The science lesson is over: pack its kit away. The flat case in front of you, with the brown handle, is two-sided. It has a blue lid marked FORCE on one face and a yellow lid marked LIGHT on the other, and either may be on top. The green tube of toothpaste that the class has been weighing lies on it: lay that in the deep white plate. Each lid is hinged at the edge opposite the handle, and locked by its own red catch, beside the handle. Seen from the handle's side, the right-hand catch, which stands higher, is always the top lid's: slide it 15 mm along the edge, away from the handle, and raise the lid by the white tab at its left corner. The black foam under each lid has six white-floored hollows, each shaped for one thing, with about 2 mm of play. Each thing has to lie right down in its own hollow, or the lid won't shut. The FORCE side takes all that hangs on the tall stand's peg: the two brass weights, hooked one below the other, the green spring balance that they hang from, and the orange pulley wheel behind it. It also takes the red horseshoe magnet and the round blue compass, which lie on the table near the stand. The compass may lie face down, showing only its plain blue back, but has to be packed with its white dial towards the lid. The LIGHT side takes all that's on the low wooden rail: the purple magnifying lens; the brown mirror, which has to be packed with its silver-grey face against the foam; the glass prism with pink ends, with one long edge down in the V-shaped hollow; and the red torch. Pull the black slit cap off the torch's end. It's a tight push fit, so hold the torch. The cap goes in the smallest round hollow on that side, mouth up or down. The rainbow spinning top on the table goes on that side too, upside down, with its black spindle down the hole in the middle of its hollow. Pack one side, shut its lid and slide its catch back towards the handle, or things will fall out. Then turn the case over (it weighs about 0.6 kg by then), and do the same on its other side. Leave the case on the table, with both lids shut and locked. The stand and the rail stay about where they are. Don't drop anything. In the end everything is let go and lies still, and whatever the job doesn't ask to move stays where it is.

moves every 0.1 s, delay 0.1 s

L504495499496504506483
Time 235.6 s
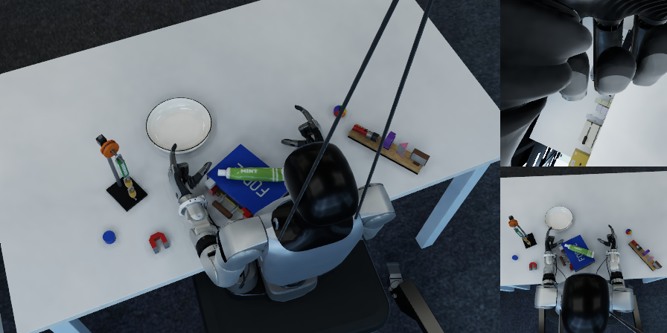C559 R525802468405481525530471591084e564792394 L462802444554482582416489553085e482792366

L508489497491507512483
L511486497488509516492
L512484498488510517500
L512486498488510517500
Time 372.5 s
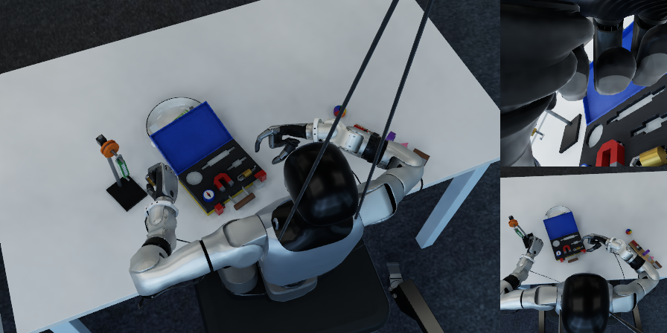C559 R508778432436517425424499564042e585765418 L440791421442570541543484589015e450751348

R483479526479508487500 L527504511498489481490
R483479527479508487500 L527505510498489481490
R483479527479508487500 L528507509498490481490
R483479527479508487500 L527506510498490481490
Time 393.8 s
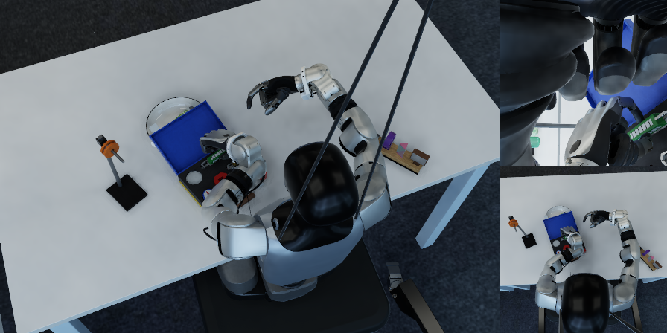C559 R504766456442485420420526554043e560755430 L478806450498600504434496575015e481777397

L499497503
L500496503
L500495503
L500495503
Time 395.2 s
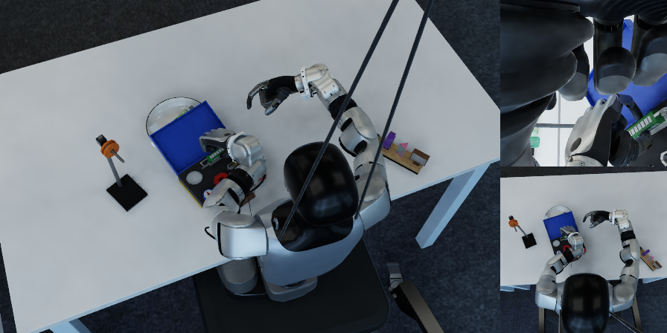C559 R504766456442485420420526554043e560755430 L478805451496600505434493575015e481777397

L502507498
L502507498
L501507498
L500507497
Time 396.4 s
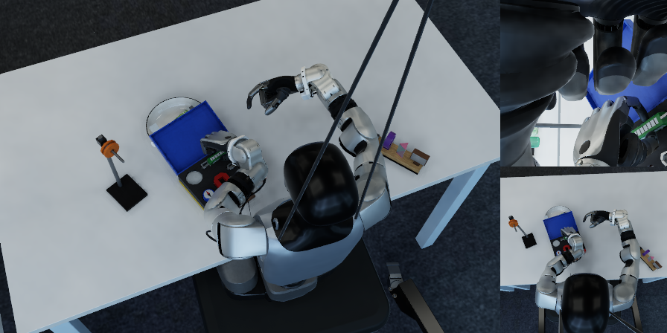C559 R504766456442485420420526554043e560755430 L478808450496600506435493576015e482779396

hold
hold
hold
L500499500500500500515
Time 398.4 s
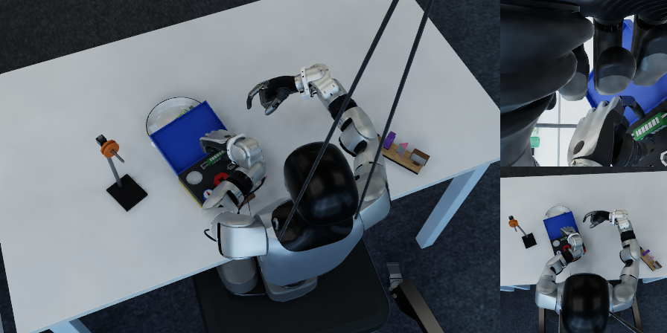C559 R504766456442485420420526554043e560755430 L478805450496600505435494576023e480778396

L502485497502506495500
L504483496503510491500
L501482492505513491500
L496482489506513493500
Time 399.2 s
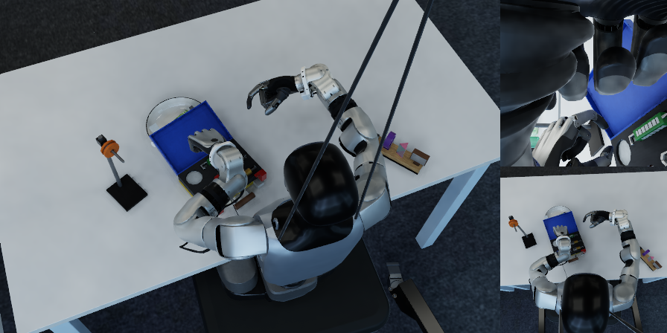C559 R504766456442485420420526554043e560755430 L472794443499598519453482586023e464776385

L473475482517508514534e473487462
L473478480516509513534
L474480480515509512517
L472477481516508512500
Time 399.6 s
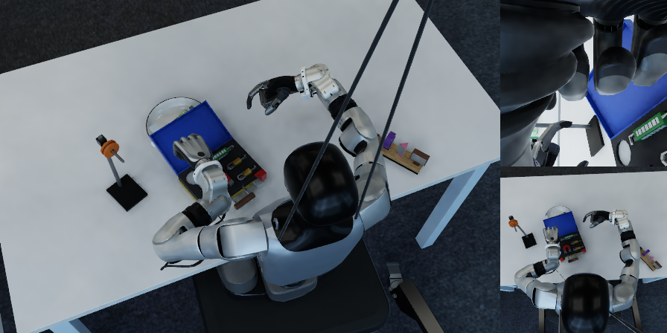C559 R504766456442485420420526554043e560755430 L461786436484591538468459585054e455771372

L472475483517508513500
L471475482517508513500
L470474482517508514500
L470473483518508514500
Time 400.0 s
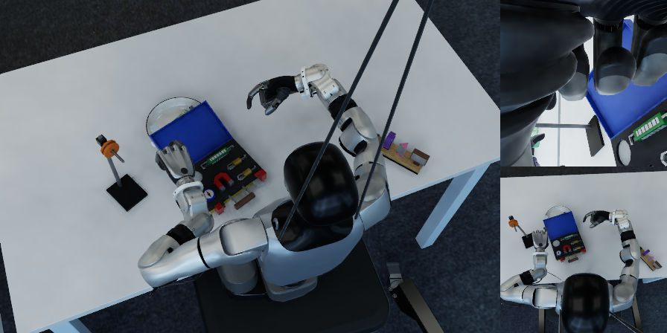C559 R504766456442485420420526554043e560755430 L450780429474579555485440579054e451763356

L469471484518508514500
L467470483519508515500
L466469483519508515500
L465469482519508515500
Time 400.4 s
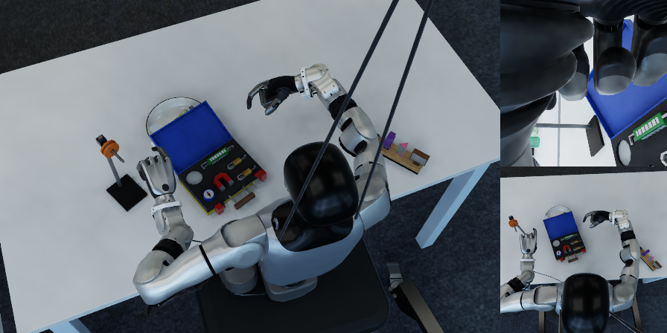C559 R504766456442485420420526554043e560755430 L440773422469563572503425567055e451754344

L465470482518507516500e506496487
L468473483516506515500e504501491
L475480486511504511500
L478486490508504509500
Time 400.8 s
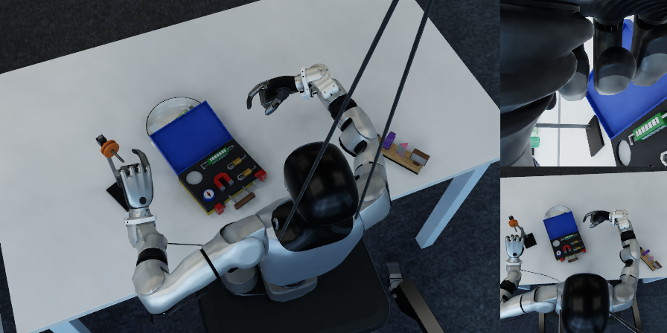C559 R504766456442485420420526554043e560755430 L430765416468541585522415549055e453752340

L478489493507502508500
L478491494507501507500
L483500497503500504500
L488503501
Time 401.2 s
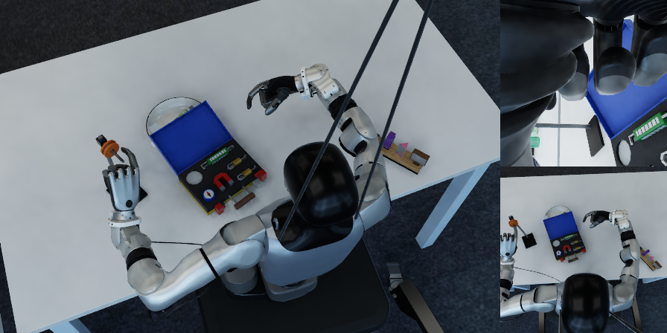C559 R504766456442485420420526554043e560755430 L425760415469529591532414539055e452754342

L490504504
L491504503
L490504503
L490504503
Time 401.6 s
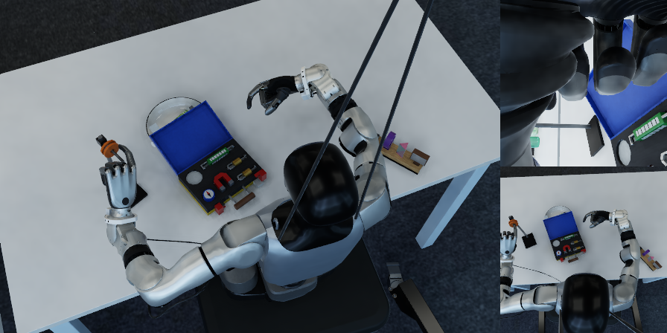C559 R504766456442485420420526554043e560755430 L423761418470528591534414537055e451756345

L491503503
L492503500
L494502497
L494500496
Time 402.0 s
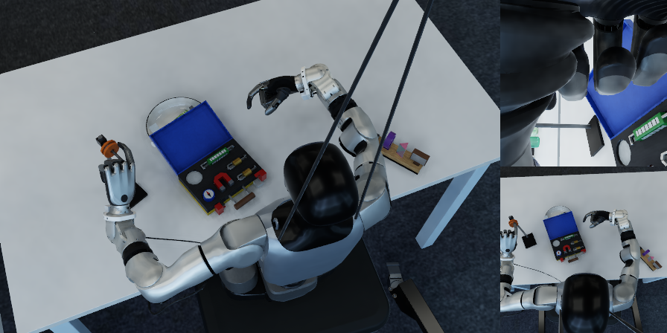C559 R504766456442485420420526554043e560755430 L422762420470528591534414538055e451757347

L494499496
L494499497
L494499497
L495498497
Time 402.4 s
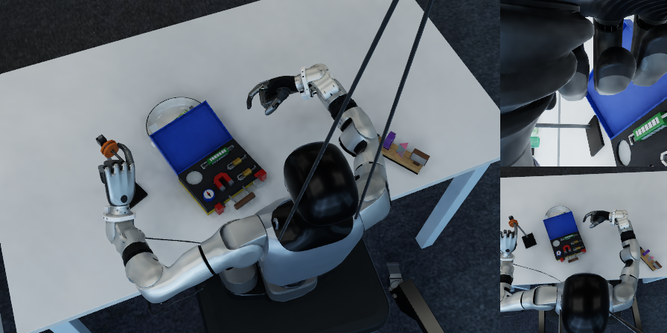C559 R504766456442485420420526554043e560755430 L422763420469529591533414539055e451757347

L497498498
L498498499
L499498500
hold
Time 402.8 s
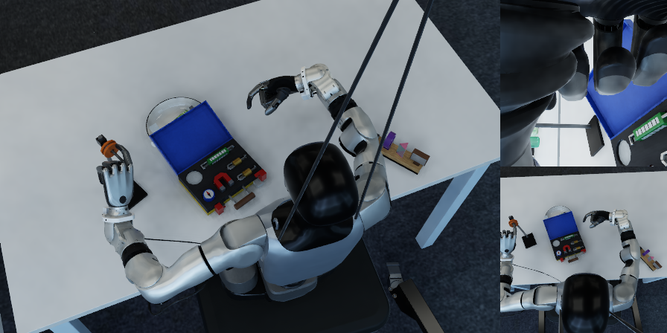C559 R504766456442485420420526554043e560755430 L421762419468529590533414539055e451757347

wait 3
L499502505
L498503509500499500500
L498506509
L498509507
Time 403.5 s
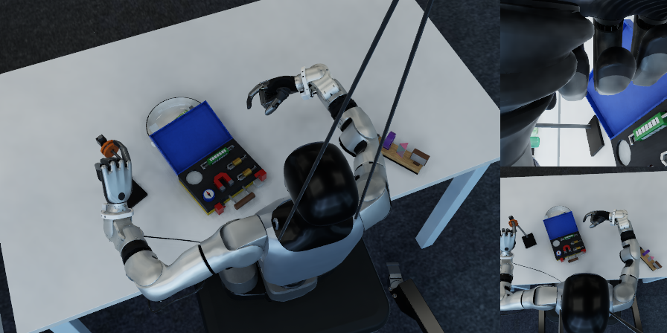C559 R504766456442485420420526554043e560755430 L420761421467527590533413538055e451758348

L498508507
L499507507
L499507507
L499507508
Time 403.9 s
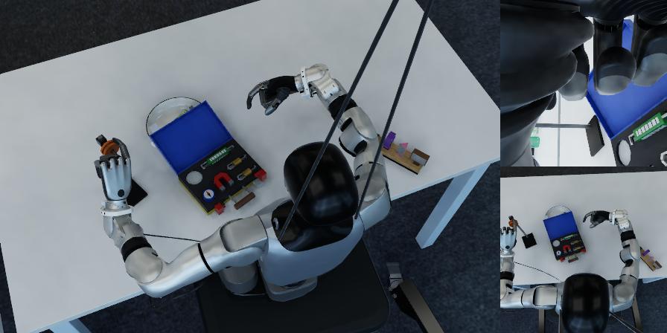C559 R504766456442485420420526554043e560755430 L419762423467528590532414538055e450760350

L499507508
L500506505
L501505502
L502504501499500500460
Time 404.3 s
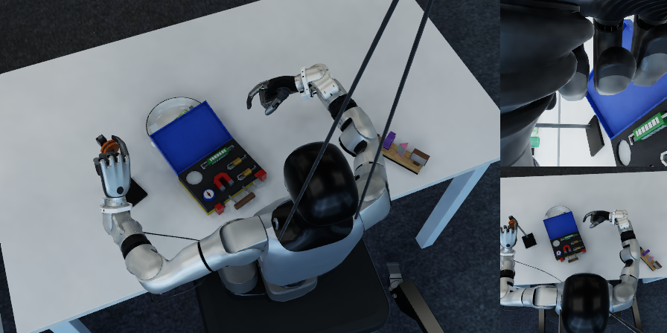C559 R504766456442485420420526554043e560755430 L418763425467528590532414539055e450761352

L502503501499500500460
L502503501499501500464
L503502501500501500464
L503502501500501500464
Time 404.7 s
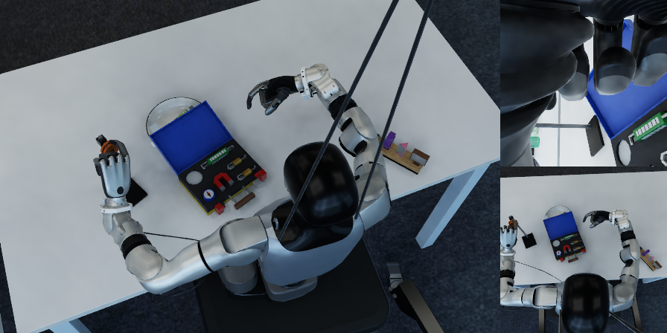C559 R504766456442485420420526554043e560755430 L418764425466528590532414539039e450761352

L502502501
L502502501
L502502501
L501502501
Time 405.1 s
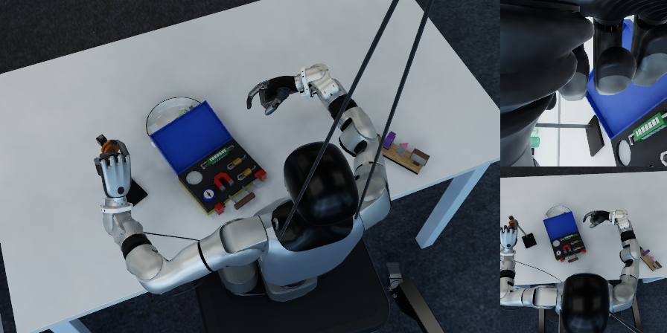C559 R504766456442485420420526554043e560755430 L418764425466528590532414539039e450761353

L501502501
hold
hold
hold
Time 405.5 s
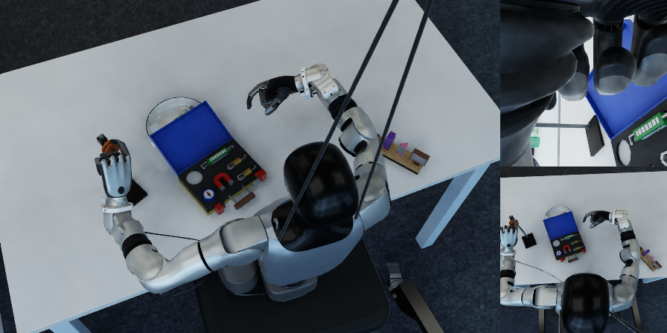C559 R504766456442485420420526554043e560755430 L419764425466527590533414538039e450761353

hold
hold
L499500499
L499499499
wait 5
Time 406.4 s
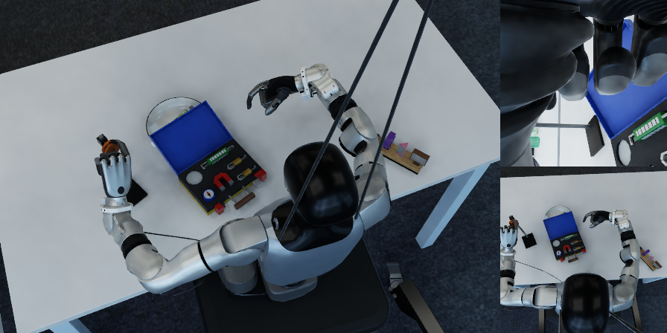C559 R504766456442485420420526554043e560755430 L419764425466528590533414539039e450761353

hold
L499498500
L499496500
L498497500
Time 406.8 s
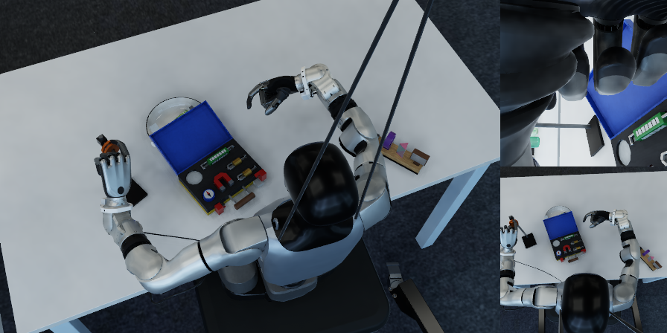C559 R504766456442485420420526554043e560755430 L419764425467528590533414539039e450761352

L498497500
L499497500
L499497500
L499497500
L499497500
L499498500
L499498500
L499498500
L499498500
L499498500
L500498500
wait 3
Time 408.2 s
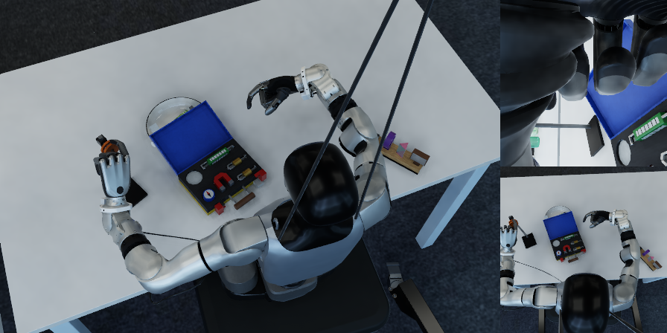C559 R504766456442485420420526554043e560755430 L418763425467529590532414540039e450761352

hold
L501498499
L502498498
L505498495
L508499492
L511499489
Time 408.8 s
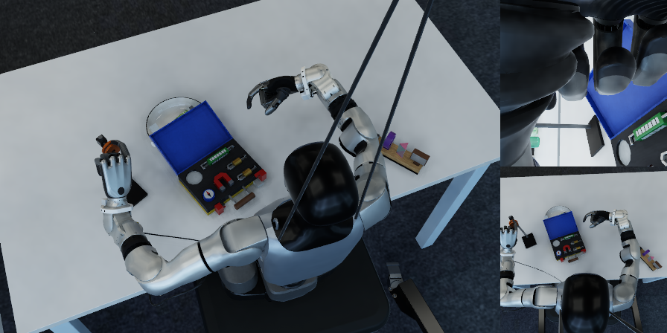C559 R504766456442485420420526554043e560755430 L419763424467529590533414540039e450760351

L513498488
L514497488
L514497488
L514497488
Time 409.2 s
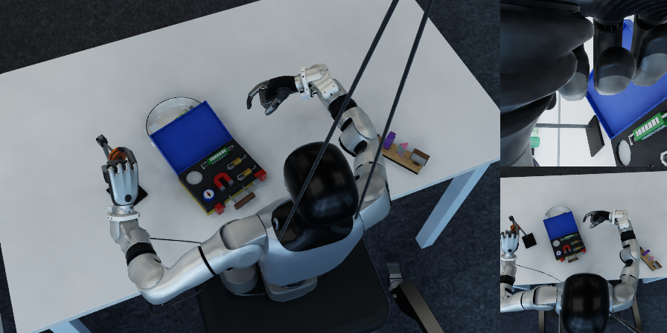C559 R504766456442485420420526554043e560755430 L424764420467529590532414540039e452758346

L513497489
L510497492
L507497493
L506498494
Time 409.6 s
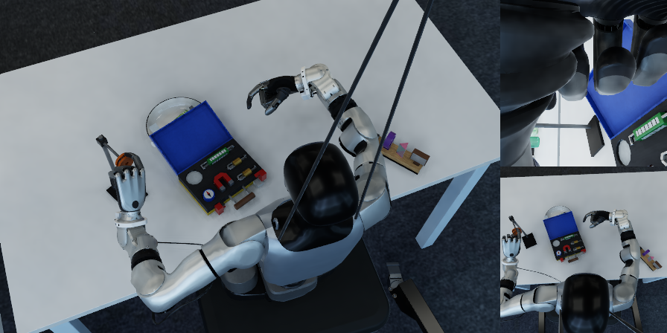C559 R504766456442485420420526554043e560755430 L428763416467529590532414540039e453756342

L506499493
L506499494
L506500493
L506501494
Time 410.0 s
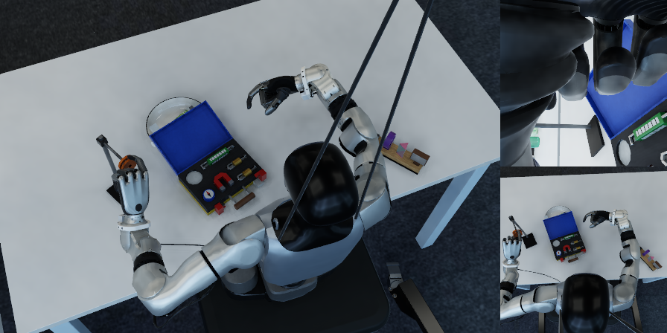C559 R504766456442485420420526554043e560755430 L430762414467528590533414539039e454755340

L504501496
L501501498
L500502498
L499503498
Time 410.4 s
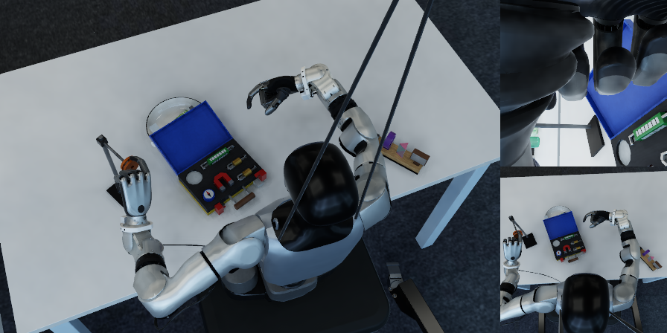C559 R504766456442485420420526554043e560755430 L431762413467528590533414538039e454755339

L499503498
L499503498
L500503498
L500502499
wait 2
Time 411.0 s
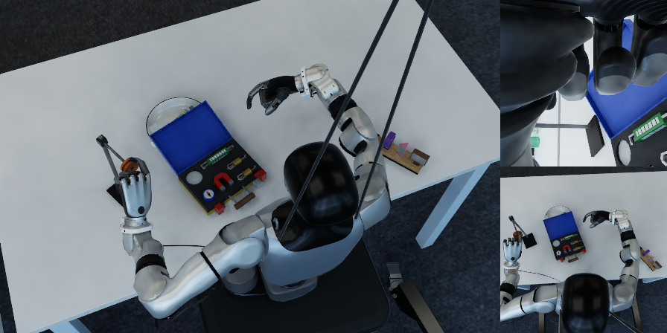C559 R504766456442485420420526554043e560756430 L431763413467528590532414539039e454755339

hold
R492507490502501503500 L507508504498502495490
R483514480504502506500 L514516509496505490490
R479513475505501507500 L517519511495506488490
R476509473507501509500 L518521512494507487490
